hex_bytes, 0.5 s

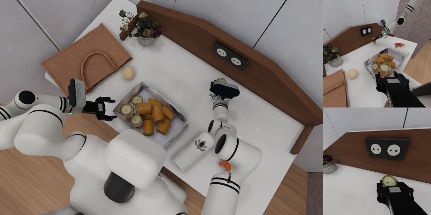R 258 1034 400, 20 64 74, 96 3 -29, 51. L -209 959 265, 72 68 12, 15 1 -99, 61. Camera 1118, -1 96 27, 100 1 0

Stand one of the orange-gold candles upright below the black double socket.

78B8078607CD7FB7B567B800800800800800800003
